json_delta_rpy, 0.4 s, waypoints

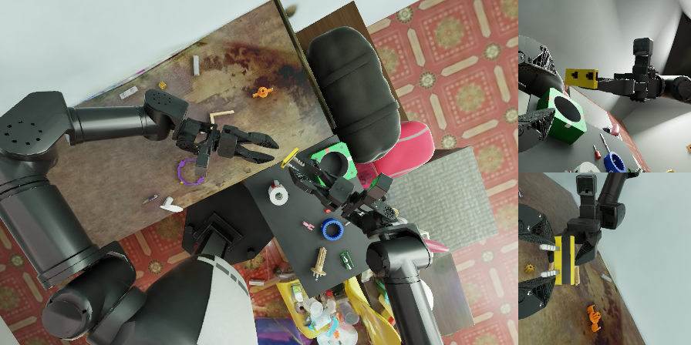R 453 64 200, -10 94 -32, 80 -11 -59, 39. L 438 134 168, 47 -87 -11, -67 -28 -69, 43. Camera 416 173 819, -8 -7 -99, 66 -75 0

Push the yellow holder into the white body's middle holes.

{"right": {"position": {"x": -3.3, "y": -2.4, "z": -9.5}, "rotation": {"roll": 0.8, "pitch": 3.0, "yaw": -0.2}, "grip": 0.00}, "left": {"rotation": {"roll": 0.0, "pitch": 0.1, "yaw": -0.1}, "grip": 0.47}}
